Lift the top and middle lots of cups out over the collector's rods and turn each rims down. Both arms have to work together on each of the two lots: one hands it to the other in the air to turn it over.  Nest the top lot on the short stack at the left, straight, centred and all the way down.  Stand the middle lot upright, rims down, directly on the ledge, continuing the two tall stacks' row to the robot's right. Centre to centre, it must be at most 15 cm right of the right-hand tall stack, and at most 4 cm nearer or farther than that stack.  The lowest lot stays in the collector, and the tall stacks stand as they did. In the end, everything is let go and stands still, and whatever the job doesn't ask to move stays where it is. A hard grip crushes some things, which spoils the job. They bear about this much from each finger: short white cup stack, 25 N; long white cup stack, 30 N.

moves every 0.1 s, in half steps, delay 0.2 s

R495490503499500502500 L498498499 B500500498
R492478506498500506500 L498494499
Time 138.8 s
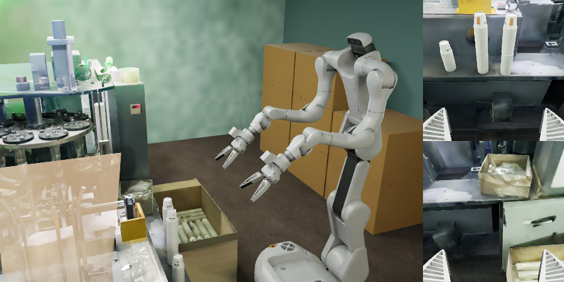C520 R509728775432569474467504594118e650664810 L537720667424562479470496595119e682664701 E500527

R491472508498500506500 L497492501499500502500
R493476508498500506500 L497492501
R493476508498500506495 L497490501499500504500
R495476509498500506495 L497488501
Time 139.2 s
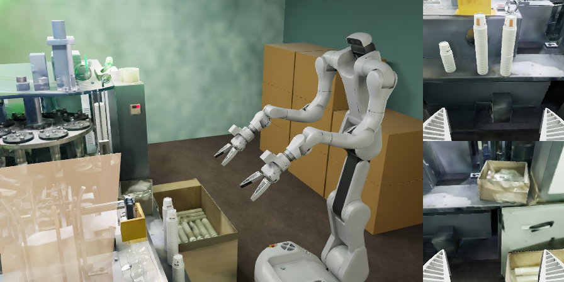C520 R508724776430566474467503594119e650664810 L537719667424561479471496596119e682664701 E500527

R493472508498500506495 L497488503
R491472508498500506500 L497488503499502504500
R491472508498500506500 L499490502
R491472508498500508500 L499490502
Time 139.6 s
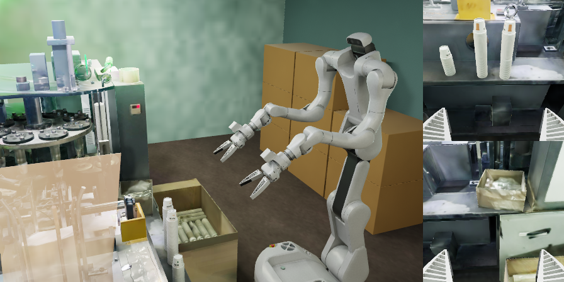C520 R506719778427563473467502594112e651665812 L537717667422559479471496596119e683664702 E500527

R491472508498500508500 L497488503499500504500
R494476506 L499492504
R494474506498500506495 L497490501499500504495
R494474506498500506495 L497486501499500504495
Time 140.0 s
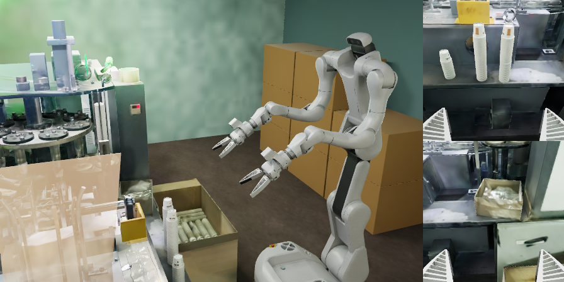C520 R504713779424560473467501595112e652665813 L536715667421558479471496596119e684664702 E500527

R493474508498498506495 L497484501499500504495
R491472508498498506495 L495482503499500504500
R491470510498500508500 L495484503499502504500
R492470506498500508500 L497484501498502506500
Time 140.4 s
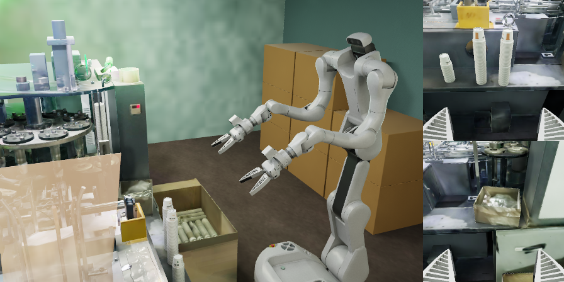C520 R503708781422557472467501594105e653665814 L536712668420556478472496596113e685664702 E500527

R494472506498500506500 L497484501
R494476506498500506500 L497486503499500504500
R491476508496500505495 L496486505499500504495
R491474508496500505495 L497484503499500504495
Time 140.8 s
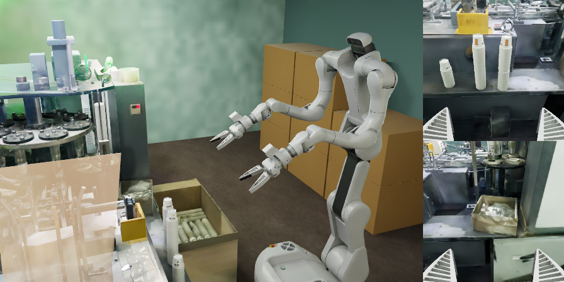C520 R501702782420553472467500594102e653665815 L536709668418554478472496596112e686665702 E500527

R491470508498500506495 L497482501499500504495
R492470506498498508500 L496484501498500506500
R492470506498498508500 L497484503
R493472508498500506500 L497484503497502503500
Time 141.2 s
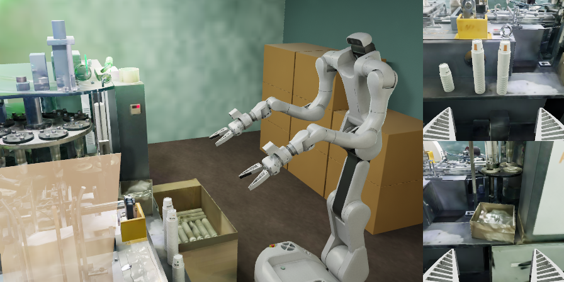C520 R499697784418549472467500594095e653665816 L535706668417551478472496596106e687665702 E500527

R493470508498500506500 L497484501497502503500
R494474506498500506500 L500490500
R492474506498500506495 L497486501499500504495
R492474506498500506495 L497484501498500506495
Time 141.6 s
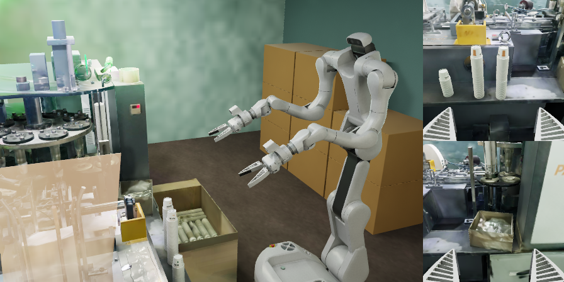C520 R498691786416545471467499594095e653666818 L534703669416549478473497596105e688665703 E500527

R491470508498500508495 L497484501498500506495
R491468508498498508500 L497484501
R491472508498498506500 L495482503499500504500
R491472508498500506500 L497484503499500504500
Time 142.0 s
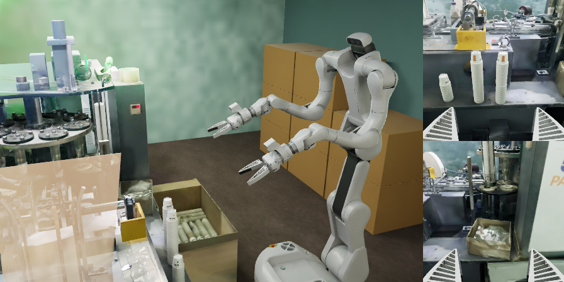C520 R496686787414541471467498594088e653666818 L534700669414547478473497596099e689665703 E500527

R492468506498500508500 L497484501499500504500
R492468506498500508500 L498486499497500503500
R492472506498500506495 L496484501497502503495
R492472506498500506495 L498484499498502506495
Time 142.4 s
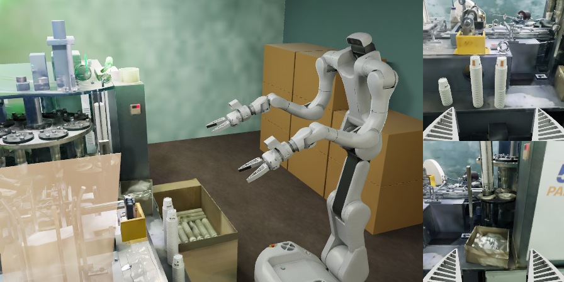C520 R495681789412537471467497594088e653666819 L533697669413545478474497596098e689665703 E500527

R492468506498498508495 L498482499
R489466507498498508500 L498484499499500504500
R491468508498500508500 L497484501499500504500
R491468508498500508500 L497484503499500504500
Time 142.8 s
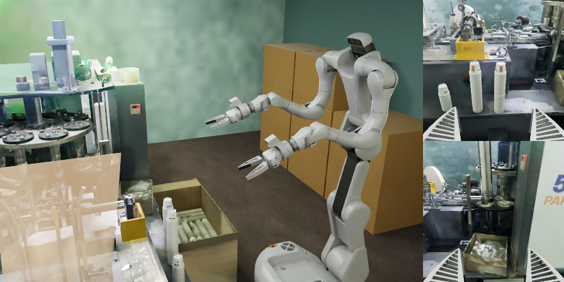C520 R493676790411534470467497594081e653666820 L533694669412542478475497597093e690665703 E500527

R489466507498500508500 L497482503498500506500
R492472506 L497484501
R492468504498498506495 L497486501499500504495
R490466505498498508495 L496484501499500504495
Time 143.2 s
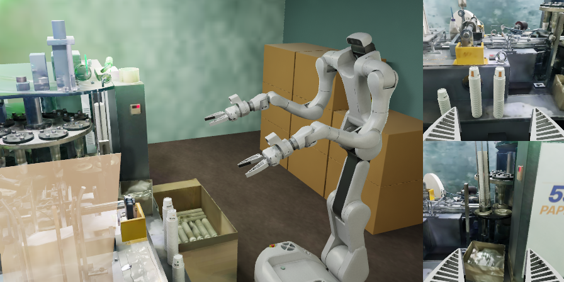C520 R492671792409530470468496595081e652666821 L533691670411539478475497597093e690665703 E500527

R489466507498500508495 L496484501499500504500
R489466507498500508500 L497482501496500505500
R489464507498500508500 L497482503
R489462507498500508500 L498484499499500504500
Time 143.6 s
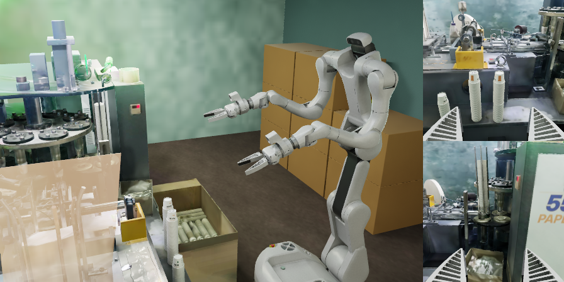C520 R490665793408526470467495594074e651666822 L532689670410537478475497597088e691665704 E500527

R490464505498500508500 L498484499499500504500
R490466505498498508500 L498484499
R490466505498498508495 L497484501499502504495
R489468507498500506495 L497484501498502506495
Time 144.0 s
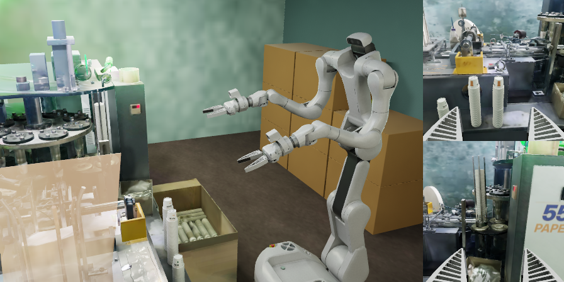C520 R489660795407521470468495595074e650666822 L532686670409535477475498597088e691665704 E500527

R489468507498500506495 L497484501498502506495
R489466507498500508496 L497484501
R489464507498500508500 L497482501499500504500
R489466507498498508500 L497482503
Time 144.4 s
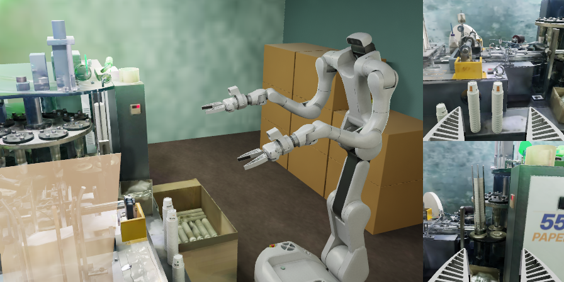C520 R487654797406518469468494595067e649665823 L531683671408532478476498597082e692665704 E500527

R489468507498498508500 L497484503498500506500
R490472505498500506500 L497486501
R492474506498500506495 L497490501499500504495
R492474506498500506495 L497490501499500502495
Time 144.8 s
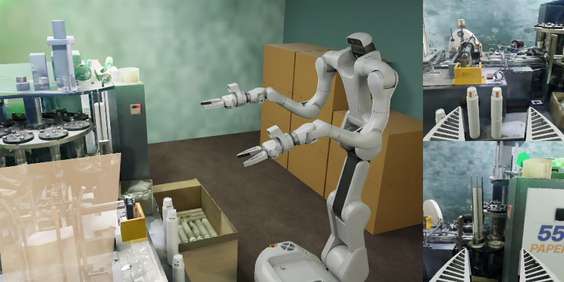C520 R485648798406513469468494594065e647665823 L531679671407529478476498597081e692665704 E500527

R492476506498500506495 L497488501499500504500
R492478504 L497488501
R492480504499500504500 L498490499
R494482505 L498490499499500502500
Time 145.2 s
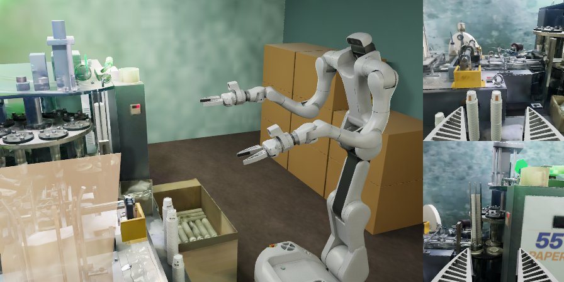C520 R484644799405510469468493595058e646665823 L530677671406528478477498597076e693665704 E500527

R494484505499498504500 L498492499
R495484503 L498492499
R495486503499500504500 L497492501499500502500
R495486503 L497494501
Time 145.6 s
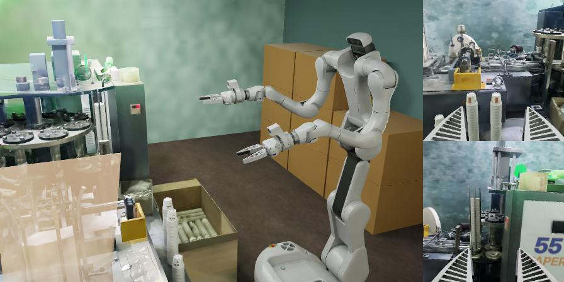C520 R483642800405508469468493595058e645665824 L530676671406527478477498597076e693665704 E500527

R495486503 L497492501499500502500
R494488505499500502500 L498490499499500504500
R494488505 L498490499
R494486505499500504500 L499494502
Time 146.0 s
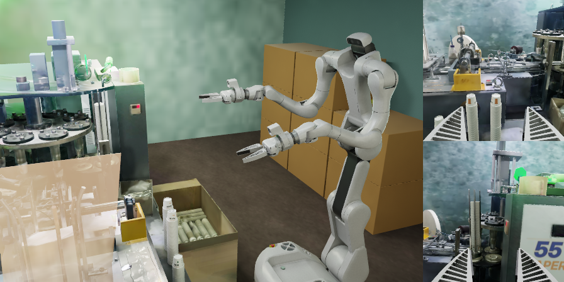C520 R483640800405506469468492595058e645664824 L530675672406526478477498597076e693665704 E500527

R495486503 L499496502
R495488503 L497494501497502501500
R497488503499500504500 L498496499
R497488503 L498494499
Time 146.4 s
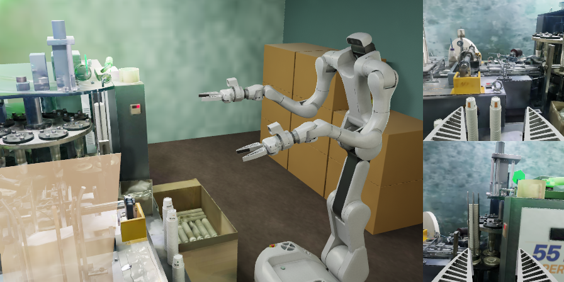C520 R482638801405505469469492595058e644664824 L530674672406524478477499597076e693666704 E500527

R497492501
hold
hold
hold
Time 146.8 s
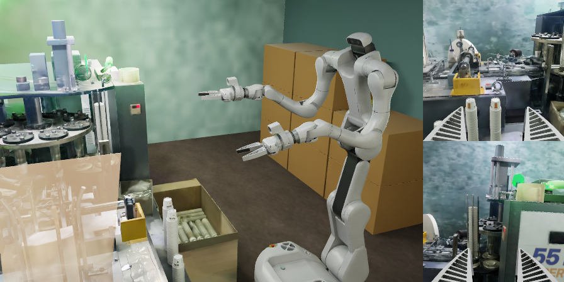C520 R482636801405503469469492595058e644664824 L530673672405524478478499597076e693665703 E500527

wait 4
B505501499
B510503499
B515504500
B518505500
B520506499
B521506500
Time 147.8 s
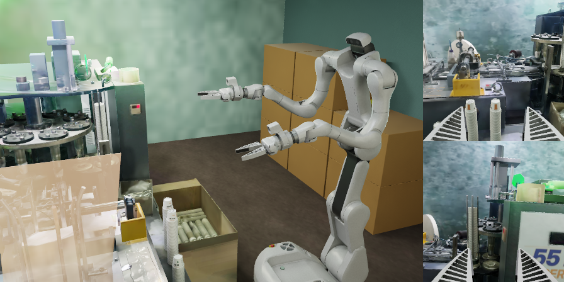C520 R480636801405503469469492595058e642664823 L528673671405524479478499597076e691665703 E500527

B521506500
B521506500
B521506500
B521507500
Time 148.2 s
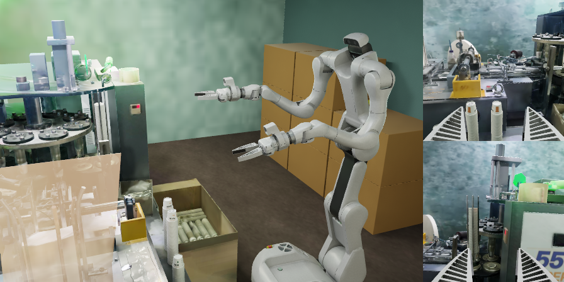C520 R476636798405503469469492595058e638664821 L524673669405524479478499597076e687665700 E500527

B521507500
B521507500
B521507500
B521506500
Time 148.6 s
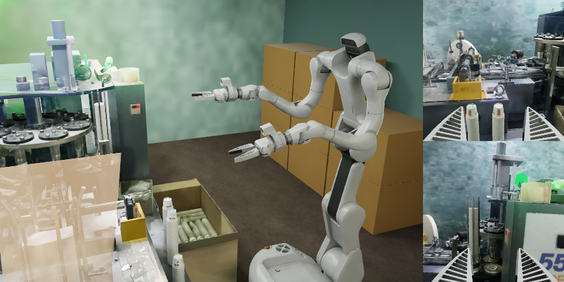C520 R472636796405503469469492595058e634664818 L520673666405524479478499597076e683665698 E500527

B521506499
B521506500
B521506500
B521507500
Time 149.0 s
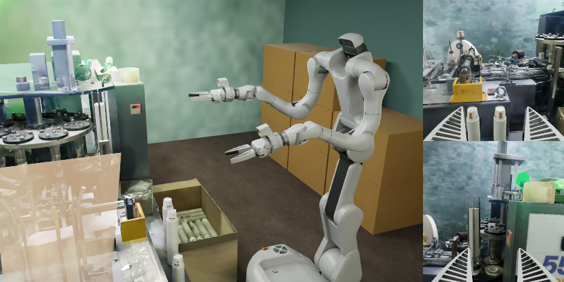C520 R468636793405503469469492595058e630664816 L516673664405524479478499597076e679665695 E500527

B521507500
B521507499
B521506500
B521506500
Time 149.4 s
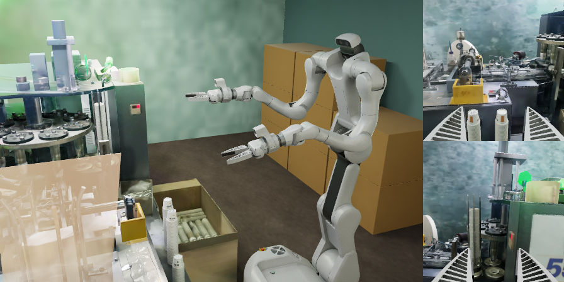C520 R464636791405503469469492595058e625664813 L511673661405524479478499597076e675665692 E500527

B521506500
B521506500
B521507500
B521507500
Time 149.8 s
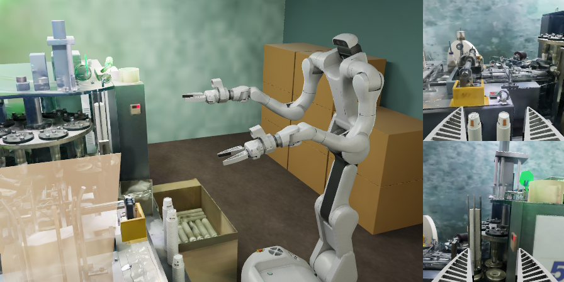C520 R459636788405503469469492595058e621664811 L507673658405524479478499597076e670665690 E500527

B521507499
B521507500
B521506500
B521506500
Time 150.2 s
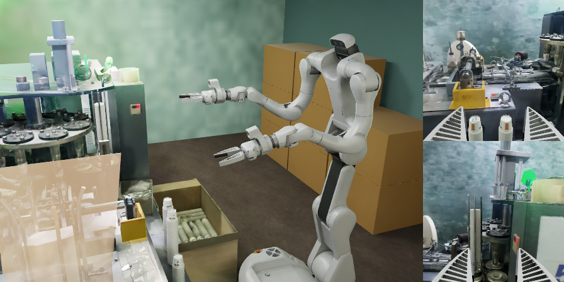C520 R455636785405503469469492595058e617664808 L503673656405524479478499597076e666665687 E500527

B521506500
B521506499
B521507500
B521507500
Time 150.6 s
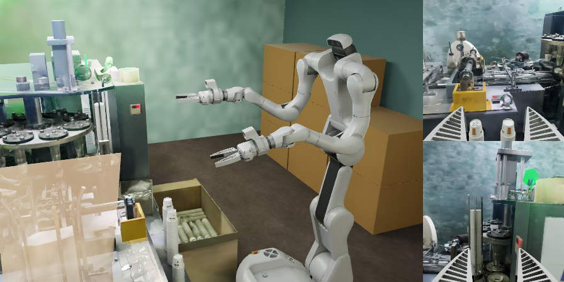C520 R451636783405503469469492595058e613664805 L499673653405524479478499597076e662665685 E500527

B521507500
B521506500
B521506500
B521506500
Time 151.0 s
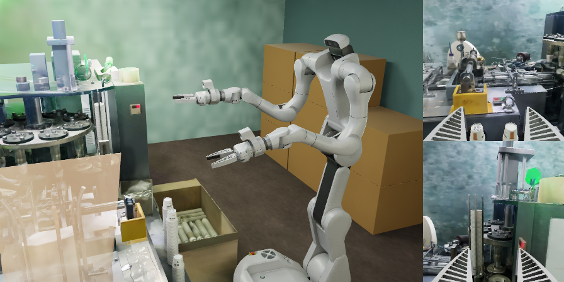C520 R447636780405503469469492595058e609664803 L495673651405524479478499597076e658665682 E500527

B521506500
B521507500
B521507500
B521507500
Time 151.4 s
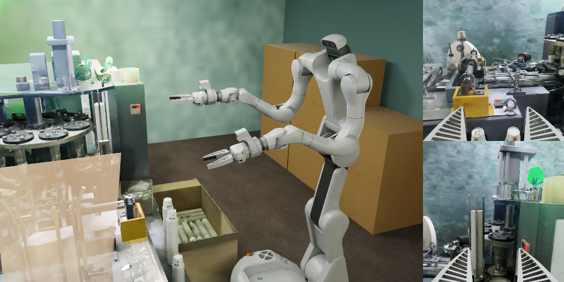C520 R443636778405503469469492595058e604664800 L490673648405524479478499597076e654665680 E500527

B521507499
B521506500
B521506500
B521506500
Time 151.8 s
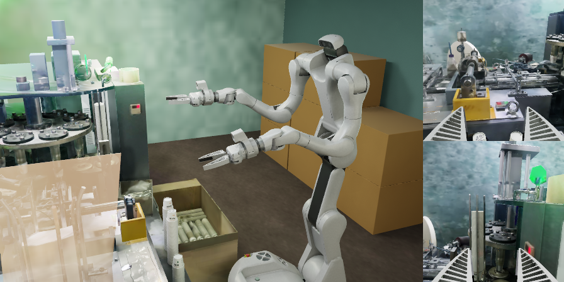C520 R438636775405503469469492595058e600664798 L486673645405524479478499597076e649665677 E500527

B521506500
B521507500
B521507500
B521507500
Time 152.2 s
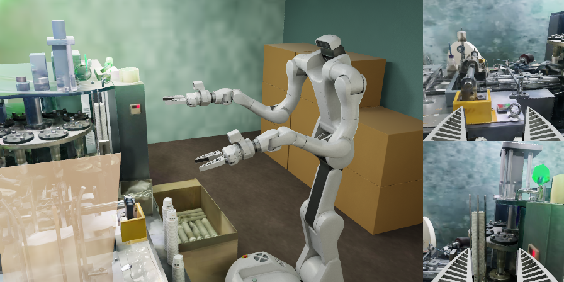C520 R434636773405503469469492595058e596664795 L482673643405524479478499597076e645665675 E500527

B522506500
B522506500
B521506500
B521506500
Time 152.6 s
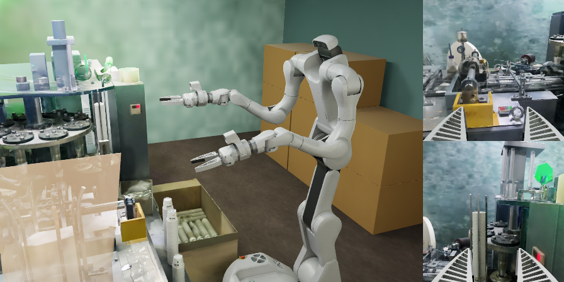C520 R430636770405503469469492595058e592664793 L478673640405524479478499597076e641665672 E500527

B521507500
B521507500
B521507500
B521507500
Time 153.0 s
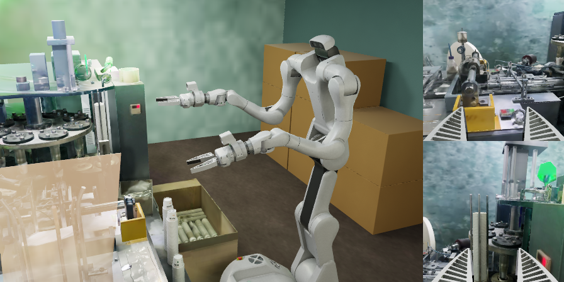C520 R426636768405503469469492595058e587664790 L473673638405524479478499597076e637665669 E500527

B521506500
B521506500
B521506500
B521506499
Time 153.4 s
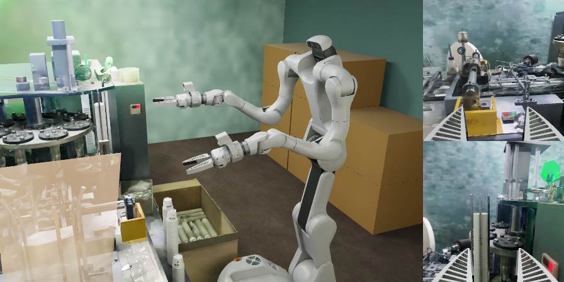C520 R422636765405503469469492595058e583664787 L469673635405524479478499597076e633665667 E500527

B521506500
B521507500
B521507500
B521507500
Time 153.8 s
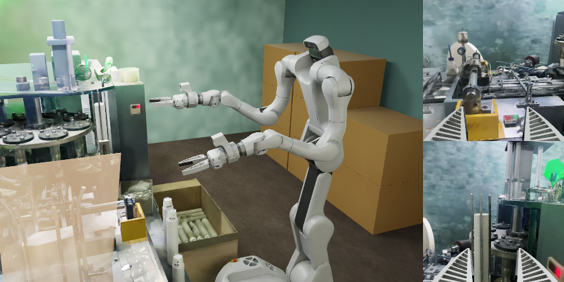C520 R417636762405503469469492595058e579664785 L465673633405524479478499597076e628665664 E500527

B521507500
B521506500
B521506500
B521506500
